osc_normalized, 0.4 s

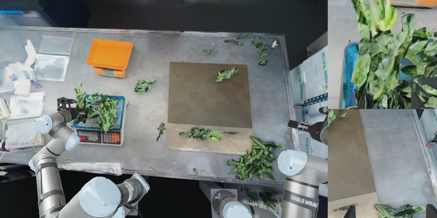R 420 -549 386, 36 -9 -93, -25 -97 0, 87. L 551 562 177, 47 -3 -88, -8 -100 0, 58. Camera 298 6 1137, 25 6 -97, 1 -100 -5

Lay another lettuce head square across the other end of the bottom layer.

[0.000, 0.000, 0.000, 0.000, 0.000, 0.000, -1.00, -0.001, 0.000, -0.043, 0.000, 0.000, 0.000, -0.46]
